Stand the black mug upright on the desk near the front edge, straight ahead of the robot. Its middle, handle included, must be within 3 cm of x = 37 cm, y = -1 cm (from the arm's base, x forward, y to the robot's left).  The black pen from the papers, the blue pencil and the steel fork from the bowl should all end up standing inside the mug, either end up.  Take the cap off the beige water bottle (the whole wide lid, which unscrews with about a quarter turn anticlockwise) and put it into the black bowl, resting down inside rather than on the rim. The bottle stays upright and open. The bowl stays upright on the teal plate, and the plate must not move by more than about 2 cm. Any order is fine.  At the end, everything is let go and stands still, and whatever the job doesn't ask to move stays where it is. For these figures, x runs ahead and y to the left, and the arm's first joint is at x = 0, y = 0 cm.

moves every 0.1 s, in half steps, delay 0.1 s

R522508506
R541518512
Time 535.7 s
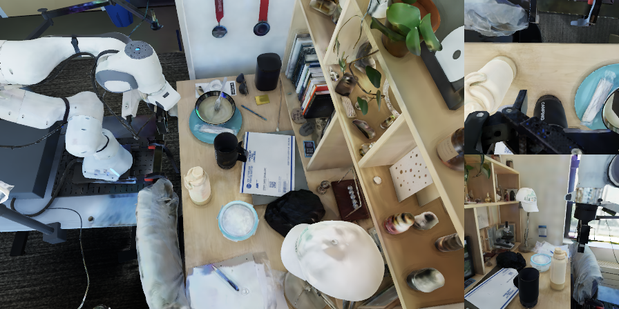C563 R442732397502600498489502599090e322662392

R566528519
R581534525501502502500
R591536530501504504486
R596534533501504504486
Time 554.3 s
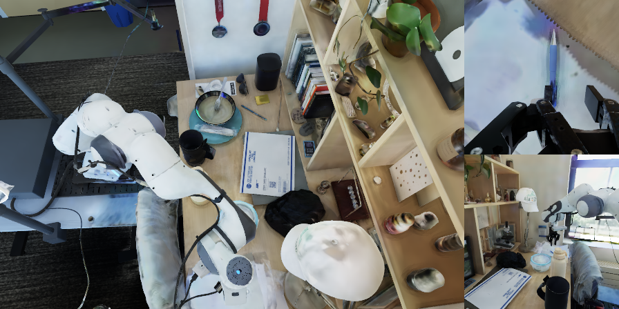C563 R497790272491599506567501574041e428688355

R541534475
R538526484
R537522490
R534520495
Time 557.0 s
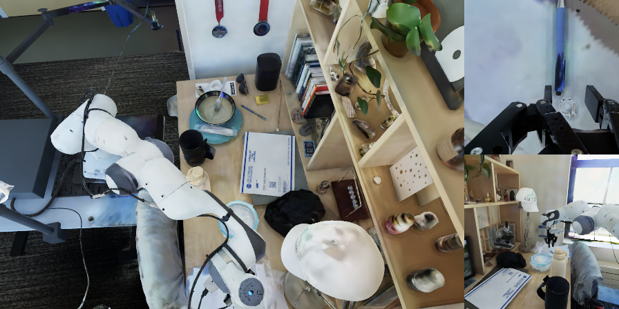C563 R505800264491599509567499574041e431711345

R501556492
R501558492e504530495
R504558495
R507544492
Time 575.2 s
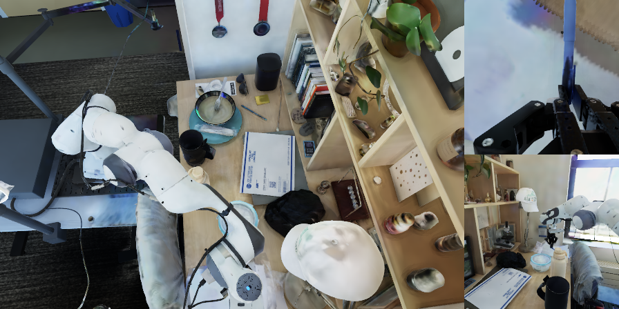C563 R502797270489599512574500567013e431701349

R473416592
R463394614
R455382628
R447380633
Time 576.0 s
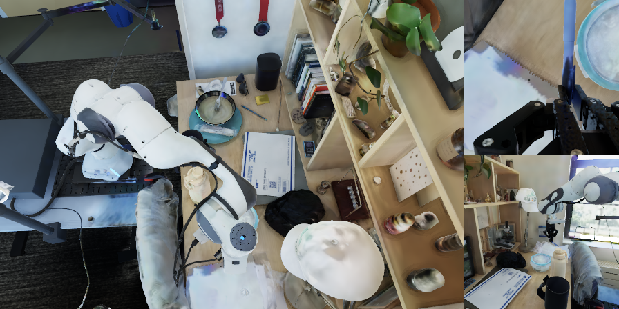C563 R496769297488599511572501569013e421670370

R444386623
R442386624
R441386625
R440396618500506497490
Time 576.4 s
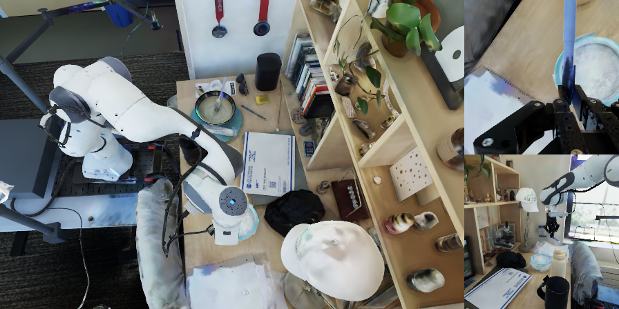C563 R491753314489599510572501569013e406657379

R445406610496506495490
R447422601488508491490
R453434594483510487490
R458444591473512480490
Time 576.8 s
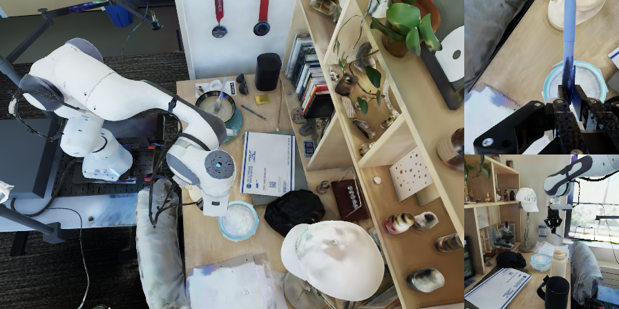C563 R485740329491599508573501568013e390649385

R462450590467514475490
R462456593463516470490
R460460594462516468490
R457468594461516467490
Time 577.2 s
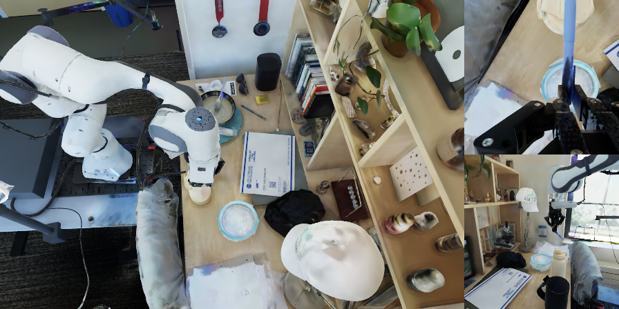C563 R481733341501600491576505564013e370646389

R456474592461516467490
R458484588461516467490
R457490584461516467490
R458498578461516467490
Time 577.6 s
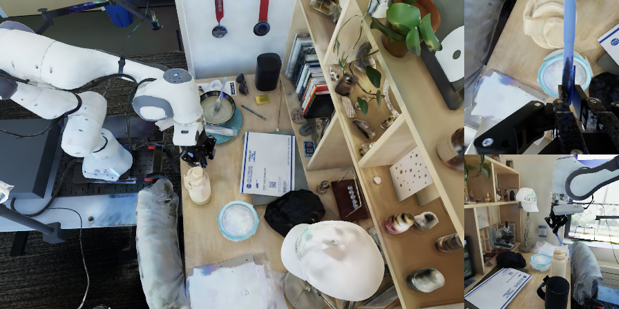C563 R476731357513595471580507559013e351648395

R460502574461516467490
R463508572461516467490
R467510569461516467490
R470516567461516467490
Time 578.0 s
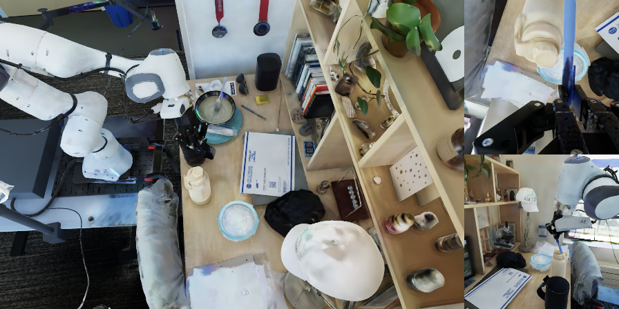C563 R471733371524584452584507554013e339652402

R475518563461516467490
R478524561461516467490
R482526560461516467490
R485532558463516470490
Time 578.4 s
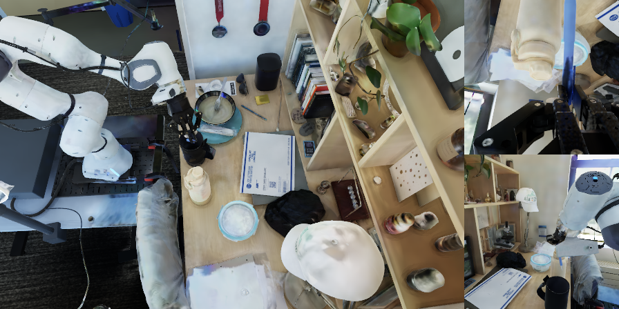C563 R466738383532569435588505548013e333656410

R487536557464516472490
R492538546475514479490
R500540540483510487490
R506552528492508493490
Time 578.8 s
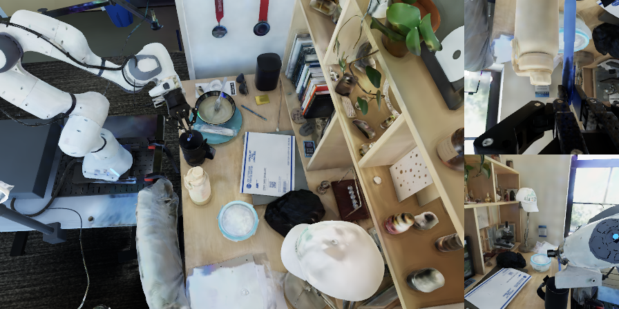C563 R463745391537552423590501543013e334657417

R508564521498508497490
R507578520500506497490e600466508
R508584521502506499490e610464504
R510568520504504499490
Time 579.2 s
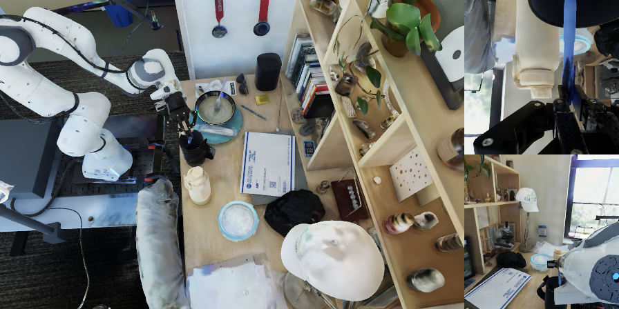C563 R461754393537548420591501542013e342655420

R511562522506504501490
R514554522504504499490
R516548525506504498490
R516542525506504498490
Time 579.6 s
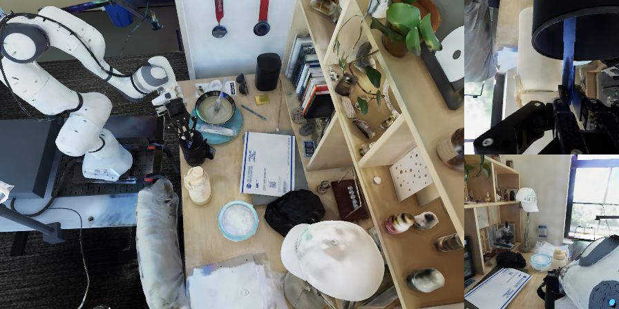C563 R460764394536548420591502542013e351652420

R518530524506504498490
R519524523506504498490
R518520521505504496490
R517518520503504498490
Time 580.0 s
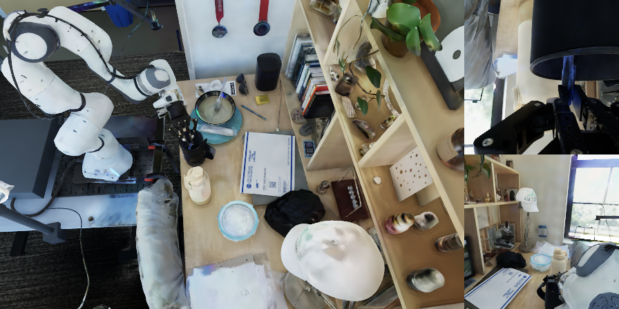C563 R460769395536549420591502542013e358650420

R517516520
R516516518503504498490
R516512518503504498490
R517506517503504498490
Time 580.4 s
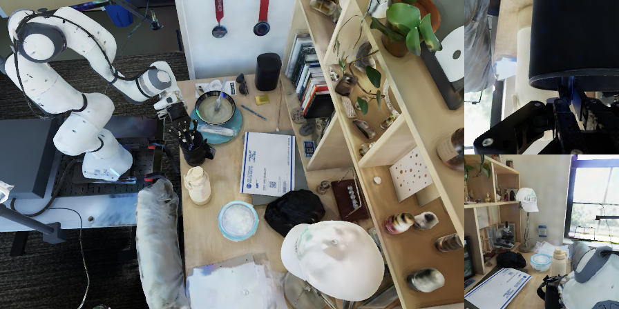C563 R460772396536549421591502542013e362650420

R517502517503504498490
R519498516505504496490
R518494514504504495490
R518494514502504496490e526496488
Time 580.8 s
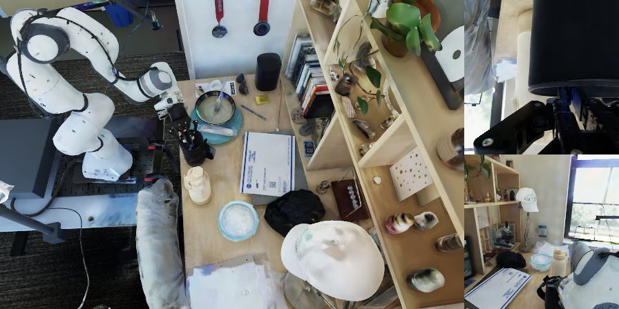C563 R460773396536549421591502542013e365649419

R518494514502504496490e526496488
R514496512
R509500508
R505502504
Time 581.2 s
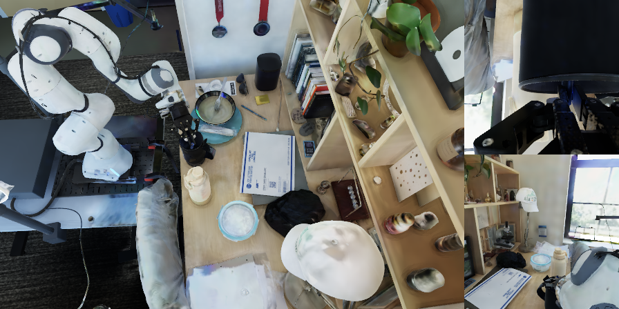C563 R462772398536549421591500541013e366649418

hold
hold
hold
hold
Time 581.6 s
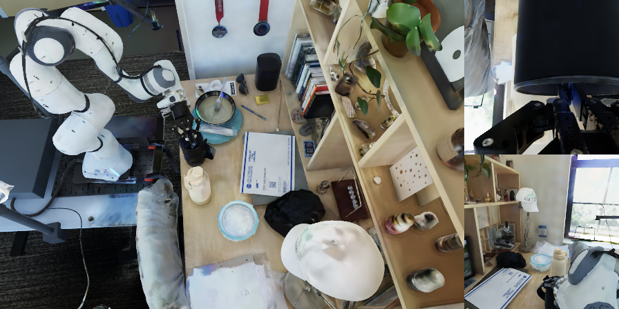C563 R462773398535550421592500540013e369649418

R499496498
R499496498
R499496498
R499496498
R499496498
R499496498
R499496498
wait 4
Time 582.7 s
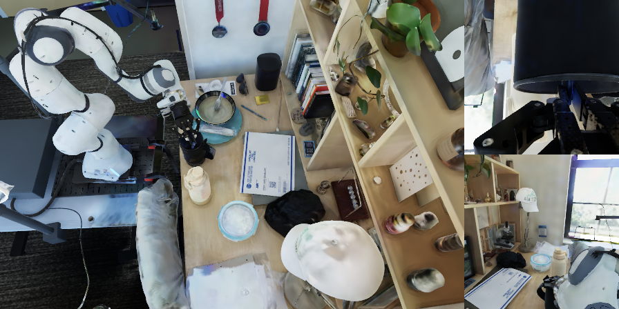C563 R462772398535549420591500540013e368649418

hold
hold
hold
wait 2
R500502500501502502514
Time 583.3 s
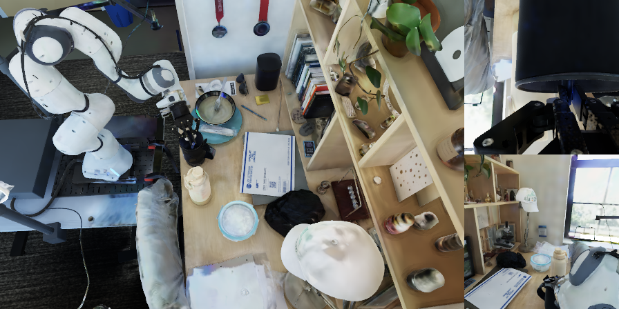C563 R462772398536549420591500541013e367649418

R498502501501502502511
R498502501501502502511
hold
R500474500
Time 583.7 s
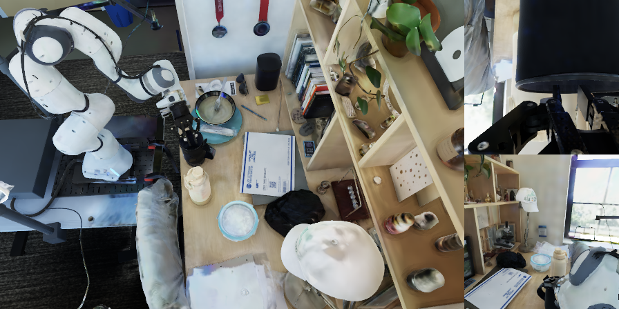C563 R462772398535549420591500540024e367649418

R500448500
R507428502
R515416507
R528422511500494497500
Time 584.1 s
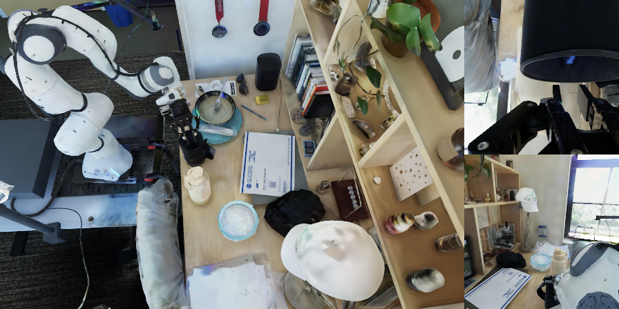C563 R461767398533550420592501538024e361649419

R539432516502494499500
R552452524508492504508
R563470531514492509508
R571492539518492514509
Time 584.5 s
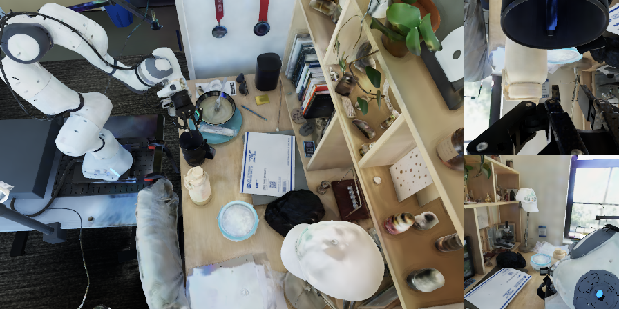C563 R467757400536551422591500541029e354651419

R577508548520490517500
R581530552524490522506
R582544554525490524500
R585554554528490524505
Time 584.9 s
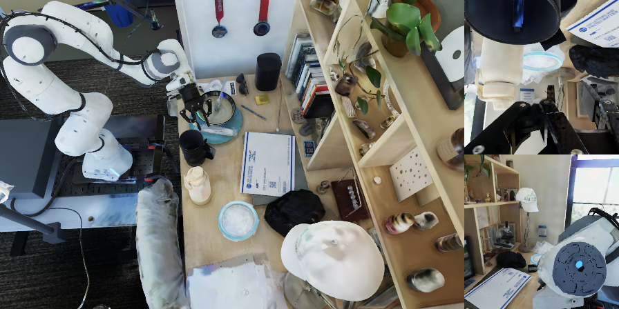C563 R476755407537559428588501547037e360649417

R586558556527490523500
R589562556527488523500
R587564558524488522500
R587566558525488521500
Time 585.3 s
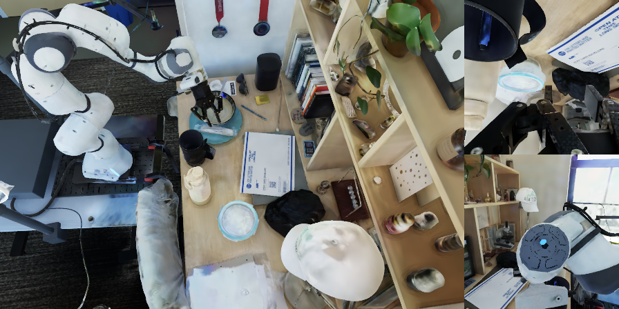C563 R486761415535570437586504552040e375648411

R585566559525488521500
R585566559527488523500
R585566559525488521500
R586566556524488522500
